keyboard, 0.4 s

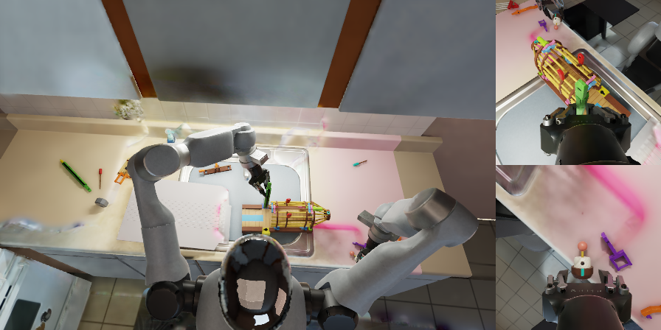R 478 1205 278, -3 96 -27, 78 19 59, 61. L 89 1074 513, 37 87 -34, -69 1 -73, 19. Camera 1228, 1 85 52, 100 -1 0

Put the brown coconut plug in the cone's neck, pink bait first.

R> a1 f1 w1 x40 L> x19
